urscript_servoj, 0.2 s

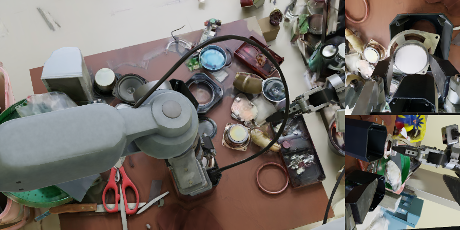R joints -131 -20 47 91 -73 23 67, 324 -217 235, 0 95 -31, -26 30 92, 84. L joints -22 -67 75 -112 12 1 64, 310 -69 159, 0 -23 -97, 1 97 -23, 44. Camera 111 57 1025, 34 -12 -93, -34 -94 0
servoj([-2.2810, -0.3484, 0.8242, 1.5967, -1.2744, 0.4042, 1.1652]) # right
rq_move(44) # right
servoj([-0.3836, -1.1656, 1.3109, -1.9601, 0.2138, 0.0205, 1.1136]) # left
rq_move(145) # left

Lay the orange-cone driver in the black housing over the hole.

rq_move(41) # right
servoj([-0.3992, -1.2688, 1.3245, -1.9031, 0.1813, 0.0714, 1.2118]) # left
rq_move(178) # left
